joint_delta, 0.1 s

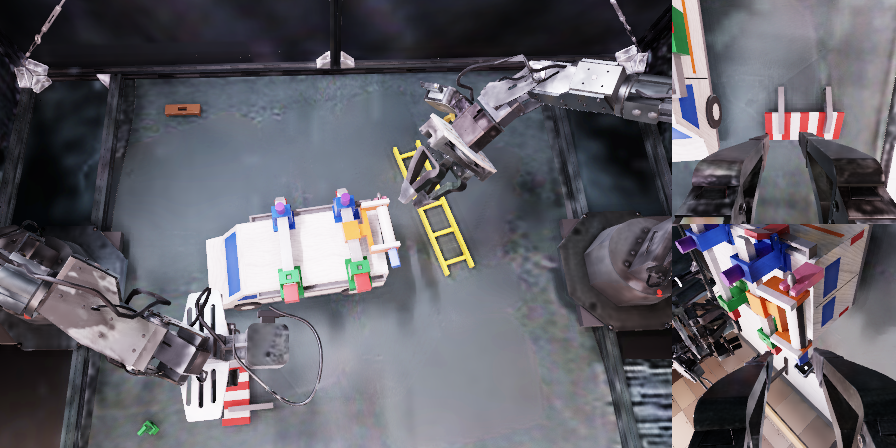R joints -39 -8 36 62 57 8, 76 -96 179, -41 68 -61, -1 -67 -74, 26. L joints -26 -8 33 6 52 -34, -133 165 116, -2 -23 -97, -100 -6 3, 25. Camera -188 29 822, 34 -2 -94, -3 -100 1

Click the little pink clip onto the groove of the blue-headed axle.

R509501528538470436499 L487515525499491487501
